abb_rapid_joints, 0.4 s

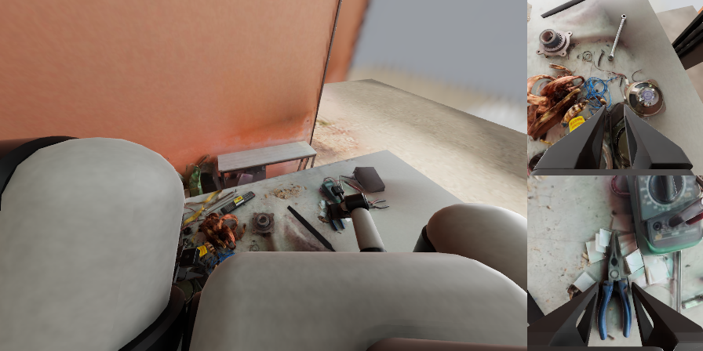R joints 16 14 7 -113 -23 68 -37, 466 -283 17, 38 6 -92, 15 -99 0, 51. L joints -36 89 -92 -101 6 -30 -20, 197 261 113, 5 -64 -76, -100 -7 0, 27. Torso joints 689. Base. Camera 63 60 692, 70 0 -72, 0 -100 1
T_ROB_R: MoveAbsJ [15.7,13.5,6.5,-112.6,-23.1,68.2,-36.5], vmax, fine, tool0;
T_ROB_R: g_MoveTo 51.0;
T_ROB_L: MoveAbsJ [-35.9,89.2,-91.9,-101.0,5.9,-30.2,-20.3], vmax, fine, tool0;
T_ROB_L: g_MoveTo 26.6;
Set_torso [689.1];
Set_base [0.0,0.0,0.0];

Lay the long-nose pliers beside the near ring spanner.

T_ROB_R: MoveAbsJ [15.8,13.4,6.6,-112.6,-23.1,67.9,-36.3], vmax, fine, tool0;
T_ROB_R: g_MoveTo 0.0;
T_ROB_L: g_MoveTo 28.1;
